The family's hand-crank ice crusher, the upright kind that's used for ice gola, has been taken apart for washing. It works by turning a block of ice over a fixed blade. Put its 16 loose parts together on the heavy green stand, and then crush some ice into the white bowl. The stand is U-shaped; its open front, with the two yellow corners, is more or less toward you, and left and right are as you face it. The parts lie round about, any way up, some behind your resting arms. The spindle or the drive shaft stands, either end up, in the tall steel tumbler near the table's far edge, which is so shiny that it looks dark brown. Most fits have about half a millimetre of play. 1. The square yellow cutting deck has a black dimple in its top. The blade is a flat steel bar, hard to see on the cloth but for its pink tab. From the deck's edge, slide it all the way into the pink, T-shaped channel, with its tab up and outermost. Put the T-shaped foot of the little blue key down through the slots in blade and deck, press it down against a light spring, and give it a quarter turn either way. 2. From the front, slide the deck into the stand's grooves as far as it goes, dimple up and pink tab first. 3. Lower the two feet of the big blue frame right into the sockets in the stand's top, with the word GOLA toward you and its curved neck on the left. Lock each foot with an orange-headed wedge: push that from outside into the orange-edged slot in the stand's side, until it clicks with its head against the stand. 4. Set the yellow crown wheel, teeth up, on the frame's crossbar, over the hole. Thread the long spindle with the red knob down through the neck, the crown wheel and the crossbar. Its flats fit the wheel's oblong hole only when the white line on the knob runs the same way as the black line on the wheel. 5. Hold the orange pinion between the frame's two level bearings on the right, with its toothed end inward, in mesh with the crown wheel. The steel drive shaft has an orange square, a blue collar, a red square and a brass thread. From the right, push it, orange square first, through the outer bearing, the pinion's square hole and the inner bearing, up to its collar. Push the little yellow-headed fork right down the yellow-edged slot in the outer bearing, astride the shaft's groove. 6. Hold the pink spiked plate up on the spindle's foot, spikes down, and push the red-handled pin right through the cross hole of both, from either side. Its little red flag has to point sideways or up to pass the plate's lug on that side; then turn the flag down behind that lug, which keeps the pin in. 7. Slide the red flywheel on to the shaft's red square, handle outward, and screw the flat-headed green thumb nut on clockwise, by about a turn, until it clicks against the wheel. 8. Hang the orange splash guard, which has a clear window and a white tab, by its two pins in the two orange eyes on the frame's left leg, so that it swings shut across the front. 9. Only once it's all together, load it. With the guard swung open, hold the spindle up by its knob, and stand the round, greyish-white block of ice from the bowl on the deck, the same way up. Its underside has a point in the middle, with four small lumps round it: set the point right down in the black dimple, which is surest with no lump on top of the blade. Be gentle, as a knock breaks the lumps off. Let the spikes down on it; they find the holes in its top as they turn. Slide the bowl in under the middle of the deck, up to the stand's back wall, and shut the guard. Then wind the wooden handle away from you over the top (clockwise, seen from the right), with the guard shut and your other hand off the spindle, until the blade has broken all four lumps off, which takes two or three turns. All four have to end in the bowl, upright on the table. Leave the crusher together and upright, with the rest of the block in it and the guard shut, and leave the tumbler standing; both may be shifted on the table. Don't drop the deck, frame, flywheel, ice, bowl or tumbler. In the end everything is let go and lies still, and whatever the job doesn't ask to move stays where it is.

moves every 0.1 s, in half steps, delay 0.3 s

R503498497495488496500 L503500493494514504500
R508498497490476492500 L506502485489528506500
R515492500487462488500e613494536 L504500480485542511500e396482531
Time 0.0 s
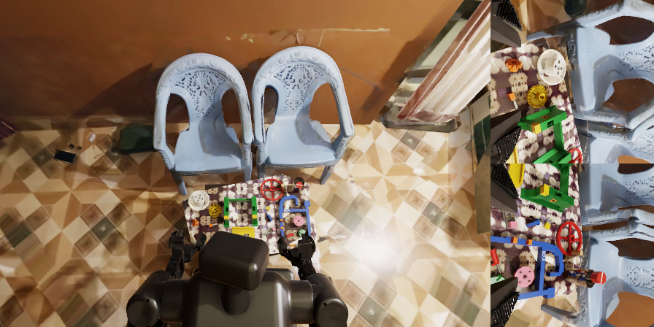C565 R548807308488561578599503513083e563732180 L435805312511559580599500486083e416732183

R520490499485452485500e633490550 L504502474479550513500e379478547
R526488500484448481500 L505500472479556515500
R524488499483450482500 L505498476479556515500
R522488498483452482500 L504498480482548512500
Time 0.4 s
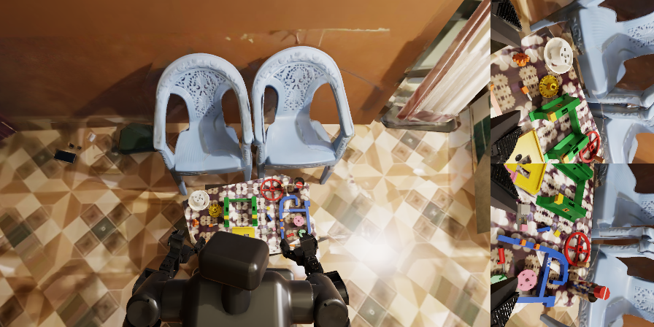C565 R549807306476568569594499533083e574732184 L437806308525567570594501465083e405731187

R522490500483452482500 L503496486487542512500
R520490499483450484500 L503498488490530509500
R524492499483450484500 L502496494493522506500
R522494498485458485500 L501498498497510503500
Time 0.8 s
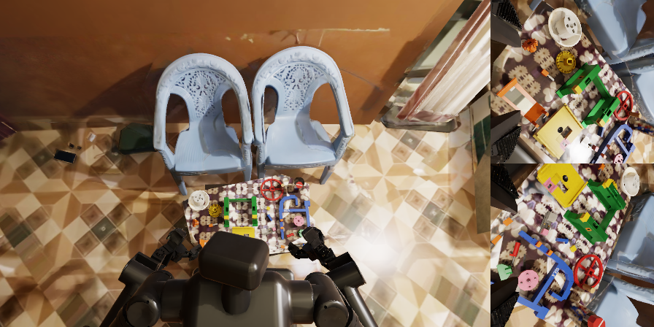C565 R553806304464580548576496565083e597728198 L439807302540579547575501434083e385727199

R520494499486464486500
R513496499491474490500
R509498499494482493500
R503500499496490498500
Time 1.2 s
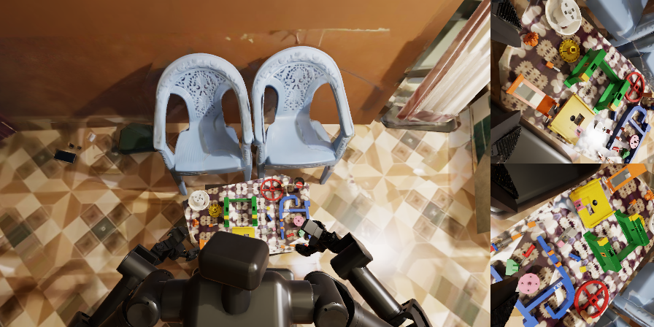C565 R557804303460588525550498586083e613720215 L439807301543582538566500425083e379726206

hold
hold
hold
hold
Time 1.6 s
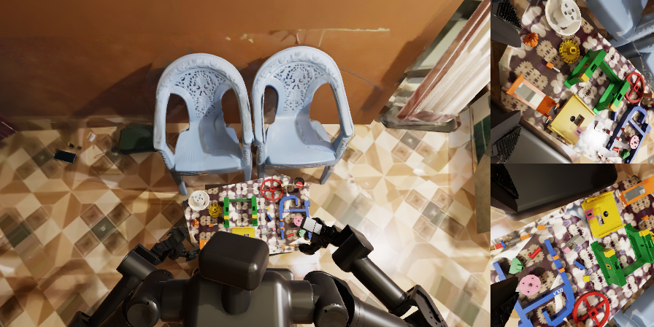C565 R558804303461591517540500591083e617716223 L439807301543582538566500425083e379726207

L522516494502512496493
L543532490501522492493
L564556481503534488482
L577566480504542484484
L584572474504546484476
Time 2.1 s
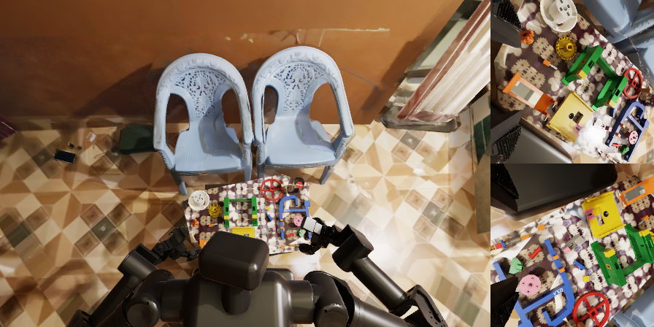C565 R558804303461590517540500592083e617716223 L442808300546581537562500422081e378726209

L585570479505544487482
L585570479506544485476
L587568482505544483483
L580560485503538486480
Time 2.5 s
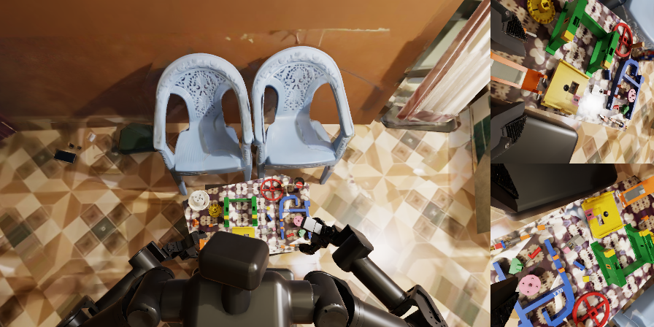C565 R558804303461590517540500592083e617716223 L459822295565573521533498406056e376733221

L570550492505532489487
L554534496504522491488
L538524496503516493493
L522510498502508496500
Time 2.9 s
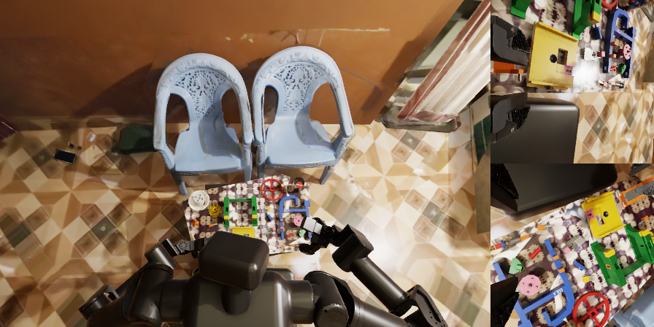C565 R558804303461590517540500592083e617716223 L472833292574567505508498400036e382743229

L511504500
L506500500
L507500499
L507500499
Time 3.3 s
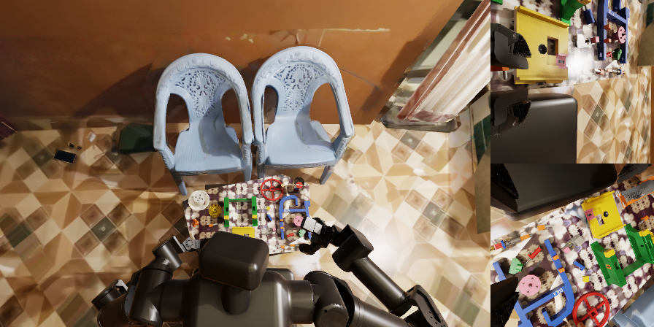C565 R558804303461590517540500592083e617716223 L478838291576565499499500400028e387749234

L507500499
hold
hold
hold
hold
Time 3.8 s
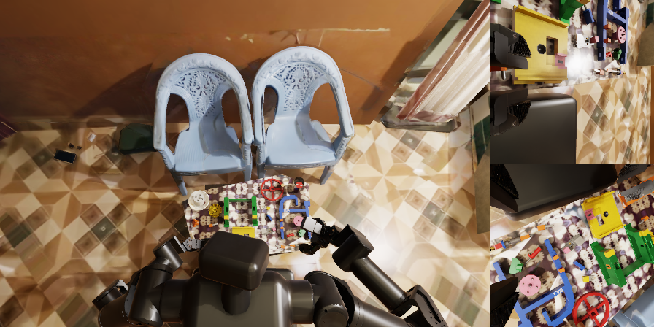C565 R558804303461590517540500592083e617716223 L479838291577564499499500400028e388749234

L511508500
L522518498
L533524498
L539528501
L530522501
L522514500
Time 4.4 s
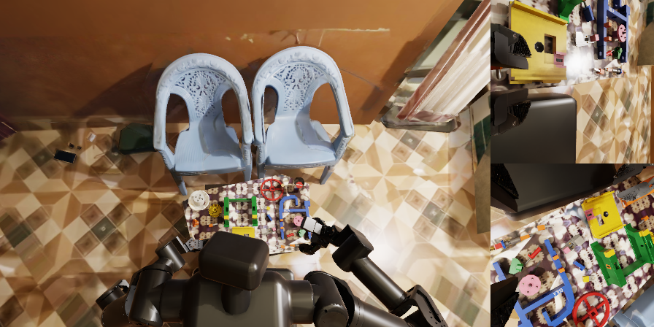C565 R558804303461590517540500592083e617716223 L482840291577564499498500400028e390751234

L510508502
L508506501
L501504503501500498473
L502502501501500498473
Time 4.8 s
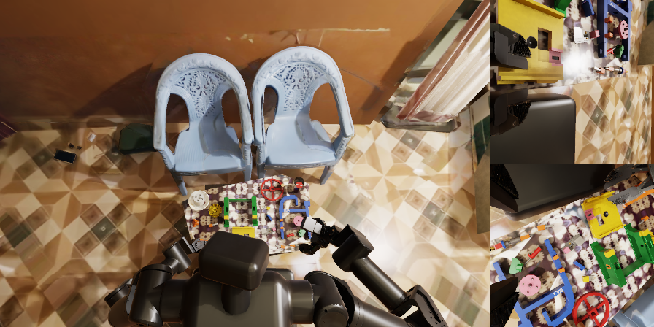C565 R558804303461590517540500592083e617716223 L487844291577564499498500400028e394754235

L499500502500498500481
hold
hold
hold
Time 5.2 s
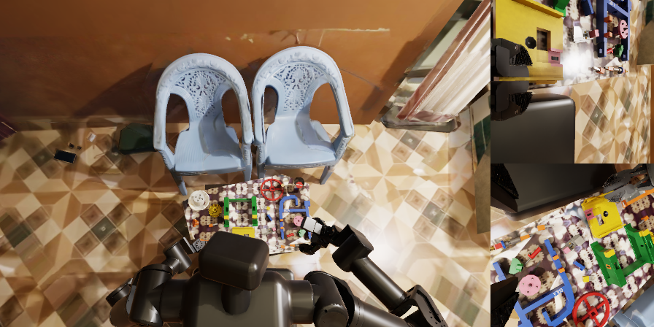C565 R558804303461590517540500592083e617716223 L487845291577564499498500400005e395755235

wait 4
L500486500
L500474500
L498464499
L494464498
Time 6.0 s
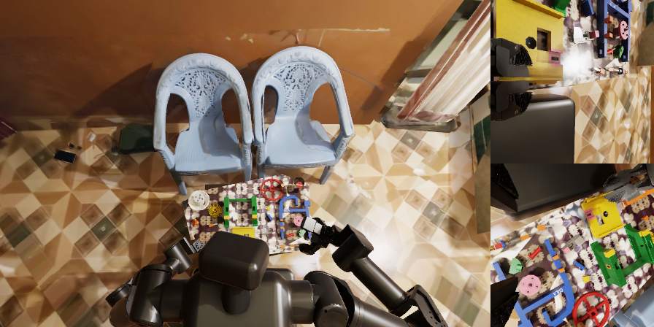C565 R558804303461590517540500592083e617716223 L488844291577564499499500400005e394754235

L494472498
L494480498
L494492498
L496498498
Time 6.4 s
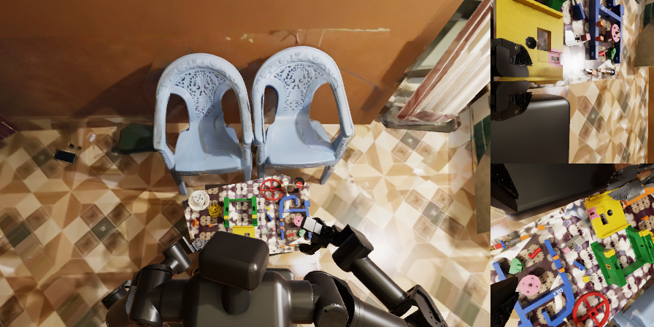C565 R558804303461590517540500592083e617716223 L488838291577564500499500400005e393753233

L496502498
L496502498
L496502498
L496502498
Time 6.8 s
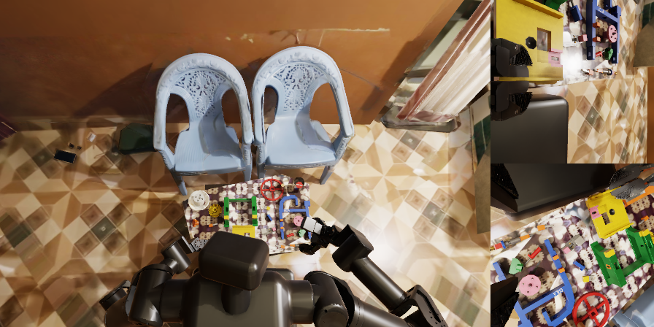C565 R558804303461590517540500592083e617716223 L488836291577564500499500400005e392752233

L496502498
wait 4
R485498505496514505500 L499478513511496500496
R470498509492528510500 L498458525521490502496
R451494519489542517490 L497434540532482502496
R438490524485552522490 L496422546538478503496
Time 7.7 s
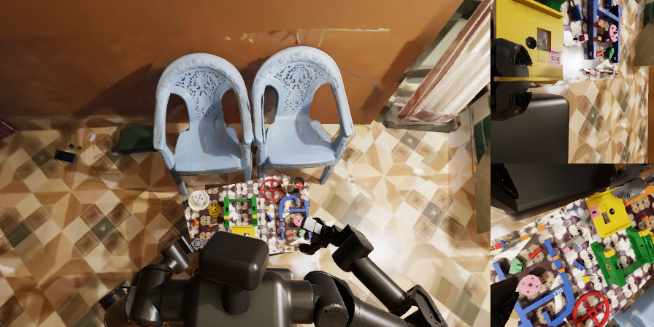C565 R558804303461590517542501591083e616718223 L487835291577564501500501400005e391751232

R433488526484556524485 L497424555540478502496
R433486531486556523488 L497434559540478502496
R434486529486556523487 L494446571540476503496
R434486529486556524491 L498452579540476503496
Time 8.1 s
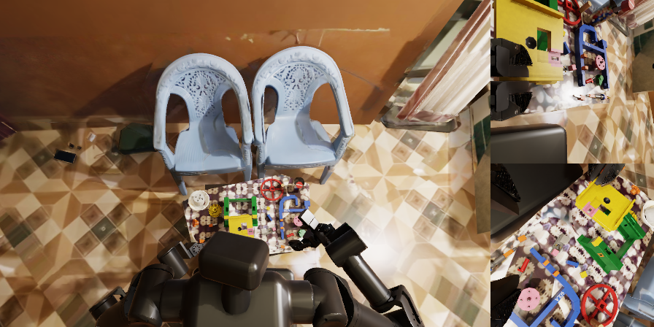C565 R547803306456587522571519568073e605736224 L487820302574561529514528405005e387747226

R445488534482566523488e436548515 L500458578536478502496
R432486533477576529491e419552497 L502466568530482500496
R423482535474584532487e420542478 L502476553522486498496
R420484532468590535491e415536461 L502482538515490500496
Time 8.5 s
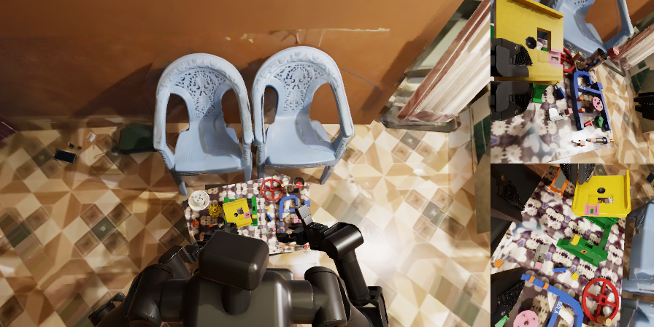C565 R537803309453584528583531547061e592750226 L485812315566553553525551418005e389747222

R422494522463590537487e403532447 L502490520509494499496
R422502511466580536491e396524442 L503494510
R426502506475562529488 L502496505
R435494512482554523491 L505494504
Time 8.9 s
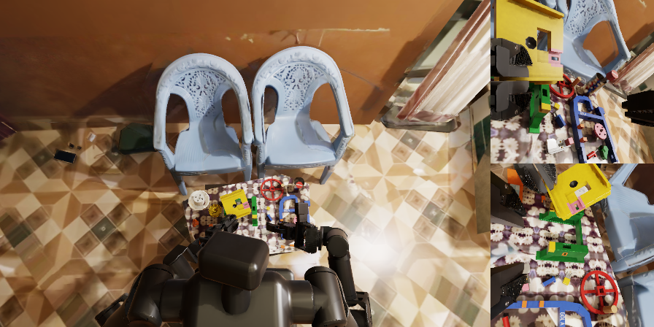C565 R525799317454579541587549504048e580757223 L485808324561545565531562428005e392750221

R432490513481554525487e404500460 L505494504
R433490516481556525491e423492466 L502494505
R437494511485548522489 L502494505
R441492506488540519493 L502494505
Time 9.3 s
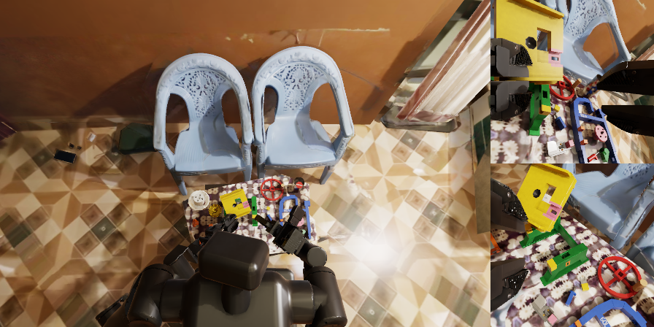C565 R511799320459578548566561457035e558760213 L485808325561544566532562429005e393750221

R459494505490528513494e494498498 L502494505
R467494502494518510500e502502505 L502494505
R484500502497510503500 L502494505
R492500499 L500496504
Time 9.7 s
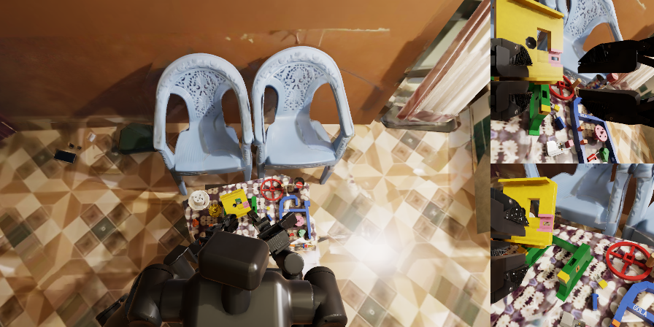C565 R501798323466578553539563433024e547759209 L485808325561544566532562429005e393750221

L500496504
hold
hold
hold
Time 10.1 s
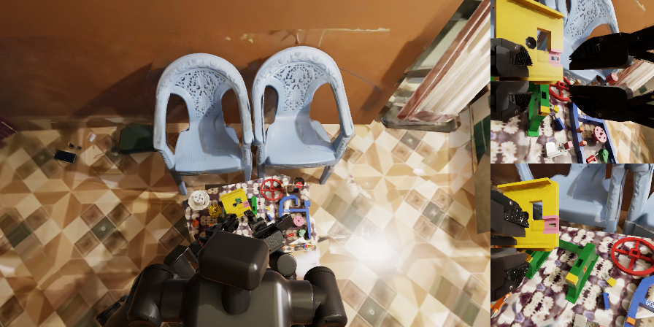C565 R498798323467578553533562429022e547759209 L485808325561544566532563429005e393750221

hold
R495512507
R490524513
R486536518e529512529
R485540520e539516538
R487532516
R487522510
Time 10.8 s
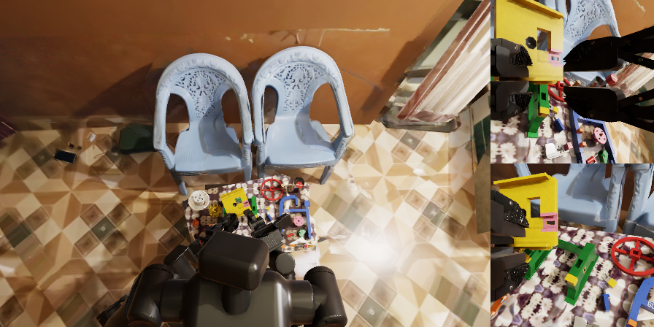C565 R497801325467578553532562429022e547760211 L485808325561544566532563429005e393750221

R493512506e529506523
R494508504e541506526
R497504503500498500479
R494502498500498500479
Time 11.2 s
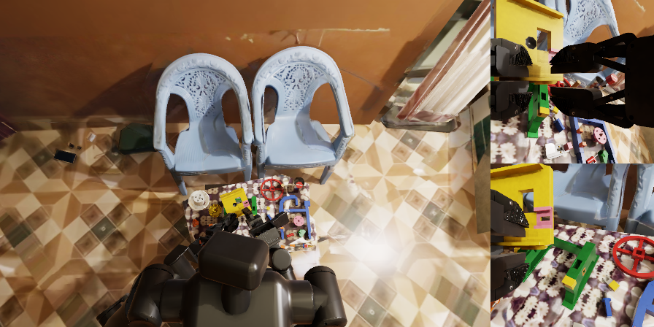C565 R495806328467578553532562429022e551762216 L485808325561544566532563429005e393750221

R499502497500500500485
hold
hold
hold
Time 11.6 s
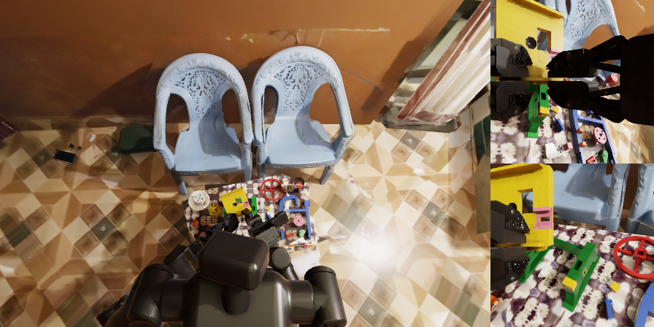C565 R495806329467578553533562429005e556763219 L485808325561544566532563429005e393750221

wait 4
L500500500500500500514
L500500500500500500514
L500500500500500500512
L501502498500500500506
R500498504 L499504497
R500498504 L499504497
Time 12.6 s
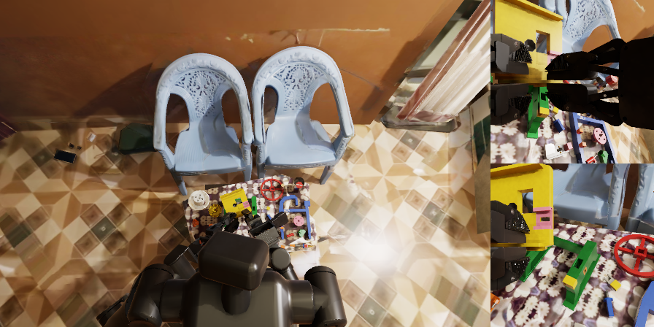C565 R495807328467578553532562428005e556763219 L486807325561544567532563429015e393750221

R501498503 L499504497
R501496503 L499504497
R501496503 L489498485
R501496503 L478490474
R501498503e533502520 L469486466
Re542502528 L466486462
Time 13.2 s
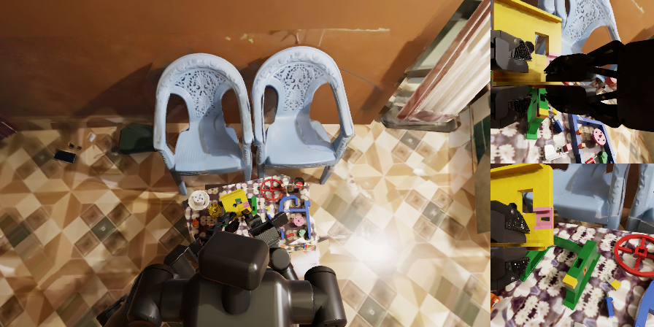C565 R494807328467578553533562428005e557763219 L485807325561543567533563430018e393750221

R498496506 L474492468
R494494504 L482496475
R501502498497490497496 L489500485
R506510492493480491496e551500545 L495504491
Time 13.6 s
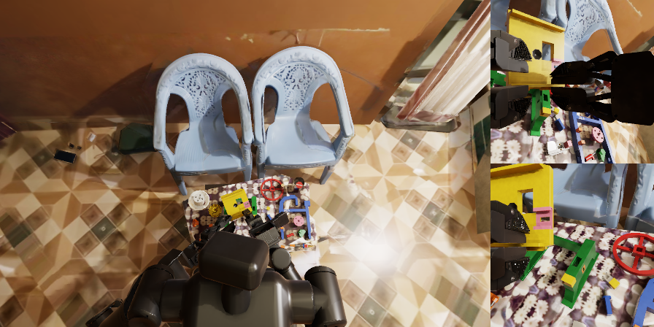C565 R495807328467579553533562428005e562763222 L480803320561543567533563430018e388744217

R513516490491470485496e565496563 L498506495
R513520488488464482496 L498506495
R513522488488462482496 L498506495
R517520490488462482496 L498506495
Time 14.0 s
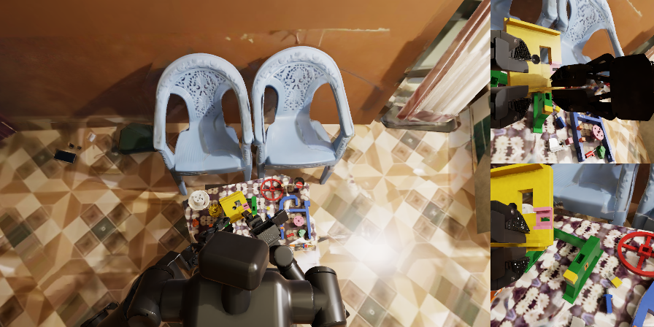C565 R495809326466582546542557429005e567763227 L479802318561543567533563430018e386742216

R516522487486462481496 L498506495
R515522489487462479496 L499504497
R515522489486460481496
R515524489486460481496
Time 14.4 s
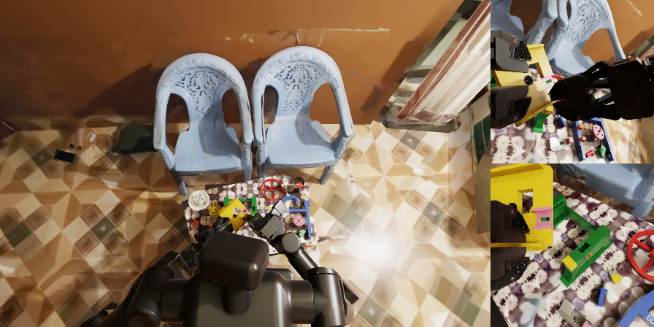C565 R498814321466590527567543439005e576761240 L479802318561543567533563430018e386742216

R516526492489462480496e516478582
R513526488486462481496e513474585
R513526488486460481496
R510528491486460481496
